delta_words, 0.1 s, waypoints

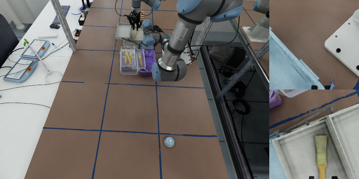R 27 860 1279, 0 100 0, -91 0 42, 32. L 208 953 1166, 33 90 29, 67 0 -75, 16. Camera 1009, 2 83 56, 100 -2 0

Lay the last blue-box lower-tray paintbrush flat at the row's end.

R down 36 away 1 tipaway 1 close 1 L left 1 tipaway 0 close 16
